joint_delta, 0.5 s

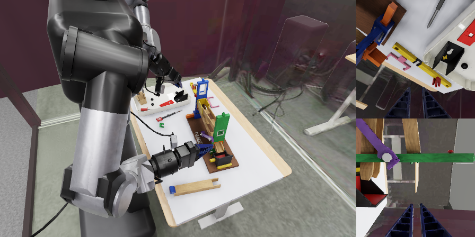R joints 17 -35 50 -91 118 57 -41, 281 -210 159, 99 13 -9, 9 3 100, 12. L joints -66 63 -104 -135 9 74 121, 317 188 158, 51 -3 -86, -47 83 -31, 18. Camera -19 -605 821, 26 64 -72, 92 -38 0

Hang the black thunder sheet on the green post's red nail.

R500500500500500500500499 L616504492576341507603499
